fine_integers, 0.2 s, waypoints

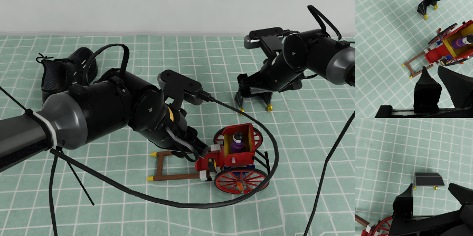R 510 -165 80, 42 7 -90, 19 -98 1, 96. L 314 40 133, 31 -30 -90, -58 -81 7, 29. Camera 12 52 577, 63 -1 -77, -1 -100 1
50952,-16494,7987,-30165,-2840,-6824,9605,31398,3972,13326,27527,-8636,5826,2891

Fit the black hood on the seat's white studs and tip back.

50960,-16508,7981,-30153,-2863,-6850,9710,31853,5848,11364,28844,-6018,6106,2572
